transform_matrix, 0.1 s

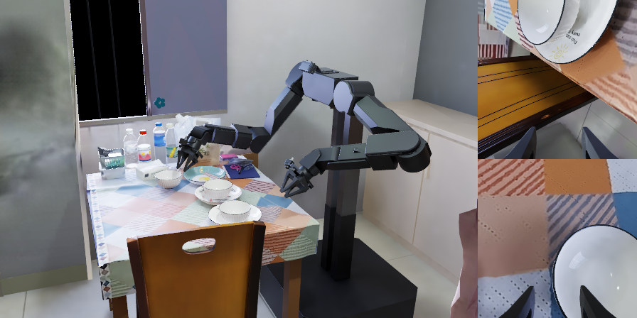R 604 -148 99, 59 34 -74, 64 -75 16, 34. L 330 313 137, 78 2 -63, -61 -22 -76, 33. Camera 974 1634 796, -31 -89 -34, -94 33 0
right matrix: 0.497 0.638 0.587 0.604 0.566 -0.752 0.338 -0.148 0.658 0.164 -0.735 0.099; gripper: 0.034
left matrix: 0.153 -0.612 0.776 0.330 -0.975 -0.220 0.018 0.313 0.160 -0.760 -0.630 0.137; gripper: 0.033

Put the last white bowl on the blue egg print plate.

right matrix: 0.491 0.641 0.590 0.604 0.574 -0.747 0.334 -0.144 0.655 0.175 -0.735 0.100
left matrix: 0.152 -0.615 0.774 0.330 -0.975 -0.221 0.015 0.311 0.162 -0.757 -0.633 0.138; gripper: 0.034
